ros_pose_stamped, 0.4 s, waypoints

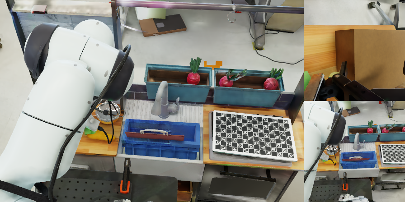R 537 174 74, -17 60 -78, 0 79 61, 84. Camera -185 -266 1120, 64 9 -76, 13 -99 0
pose: {position: {x: 0.5371, y: 0.1737, z: 0.0742}, orientation: {x: 0.027, y: -0.943, z: -0.322, w: 0.081}}
gripper: {position: 0.0842}

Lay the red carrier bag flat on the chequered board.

pose: {position: {x: 0.5446, y: 0.1585, z: 0.0643}, orientation: {x: 0.033, y: -0.946, z: -0.314, w: 0.077}}
gripper: {position: 0.0845}
